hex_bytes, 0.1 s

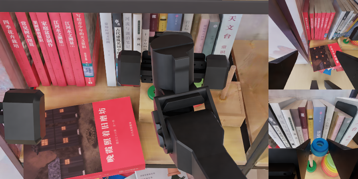R 70 477 430, 7 35 93, 100 0 -7, 34. L -199 381 256, 1 66 75, 100 2 -3, 86. Camera 650, 0 81 58, 100 0 0

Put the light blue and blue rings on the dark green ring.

7FD7F97FC80F8007F8AF6800800800800800800000
